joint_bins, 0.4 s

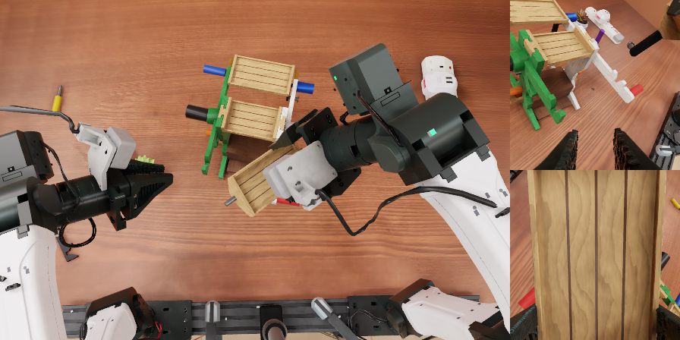R joints 30 80 89 -73 -31 -92, 218 -27 293, 7 63 -77, 77 46 45, 62. L joints 18 61 59 -75 63 50, 213 162 266, 38 -81 -44, -73 -55 39, 21. Camera 27 19 880, 30 0 -95, -3 -100 -1

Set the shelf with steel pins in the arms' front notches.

128 128 128 128 128 128 58 161 105 95 139 132 182 60
